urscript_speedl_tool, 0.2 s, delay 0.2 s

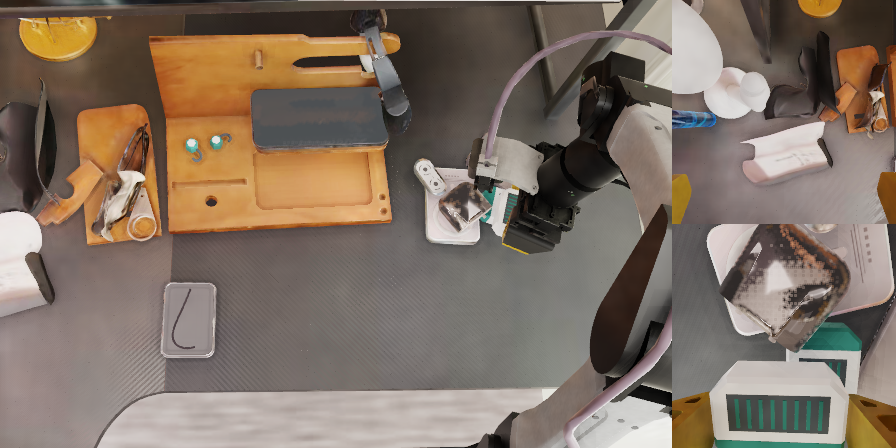R 312 811 317, -21 98 -2, 27 8 96, 59. L -335 556 260, -2 88 47, 100 -1 6, 94. Camera 870, 11 94 34, 99 -11 0

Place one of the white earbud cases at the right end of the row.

speedl(in_tool([-0.001, 0.000, 0.006, 0.02, -0.01, 0.03]), a=5) # right
rq_move(110) # right
speedl(in_tool([0.000, 0.000, 0.000, 0.00, 0.00, 0.00]), a=5) # left
rq_move(0) # left
